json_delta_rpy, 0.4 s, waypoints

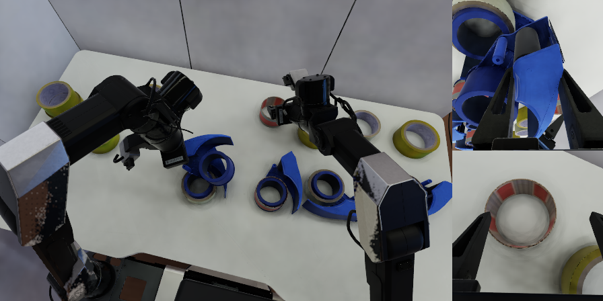R 525 -55 81, 67 34 -65, 45 -89 -1, 92. L 311 164 131, 19 -13 -97, 88 47 11, 39. Camera 77 8 690, 41 10 -91, 23 -97 0

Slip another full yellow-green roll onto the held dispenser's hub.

{"right": {"position": {"x": -3.5, "y": -72.7, "z": 0.0}, "rotation": {"roll": -1.3, "pitch": 3.2, "yaw": -6.6}, "grip": 0.52}, "left": {"position": {"x": 0.3, "y": 0.6, "z": -0.3}, "rotation": {"roll": -0.1, "pitch": 0.1, "yaw": -0.3}, "grip": 0.00}}
